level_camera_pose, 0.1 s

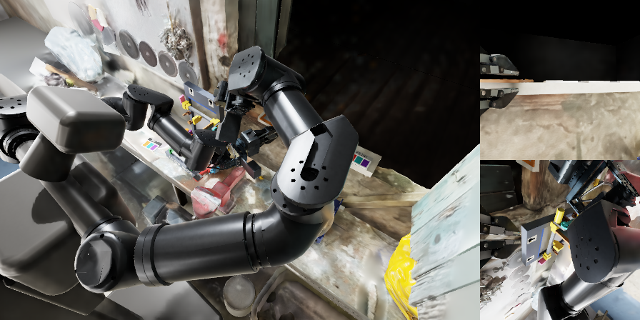R -56 488 631, -34 68 65, -91 -42 -5, 7. L 120 651 665, 87 -4 49, 2 100 3, 20. Camera 824, 0 77 64, 100 0 0
R486622408466568565409458495007 L530663416587496549502600503020

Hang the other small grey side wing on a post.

R486622408466568565409458495006 L531662417587496549502600503019
